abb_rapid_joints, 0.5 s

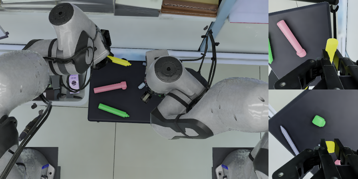R joints 71 -3 -23 -161 -2 164 -3, 263 -60 -195, 5 8 -100, -78 62 1, 21. L joints -53 1 20 -149 -35 152 100, 362 86 -168, -6 -28 -96, 97 -24 1, 17. Camera -3 -18 1145, 19 1 -98, 0 -100 -1
T_ROB_R: MoveAbsJ [70.7,-3.1,-22.6,-161.2,-2.1,164.0,-2.9], vmax, fine, tool0;
T_ROB_R: g_MoveTo 21.3;
T_ROB_L: MoveAbsJ [-53.3,0.9,19.5,-149.1,-35.0,151.6,99.7], vmax, fine, tool0;
T_ROB_L: g_MoveTo 16.9;

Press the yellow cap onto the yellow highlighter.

T_ROB_R: MoveAbsJ [70.1,3.1,-22.4,-153.9,17.6,165.4,-37.4], vmax, fine, tool0;
T_ROB_R: g_MoveTo 0.4;
T_ROB_L: MoveAbsJ [-54.1,-1.3,18.1,-149.9,-25.7,152.1,86.1], vmax, fine, tool0;
T_ROB_L: g_MoveTo 0.2;
